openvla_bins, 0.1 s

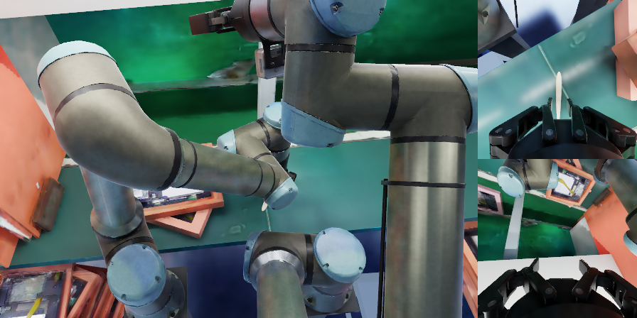R -32 -239 598, -46 -26 85, -87 31 -38, 88. L 100 84 1066, 1 61 79, -92 -31 25, 35. Camera 942, 0 -59 -80

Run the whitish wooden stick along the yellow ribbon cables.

128 128 128 128 128 128 255 128 129 129 129 129 128 104
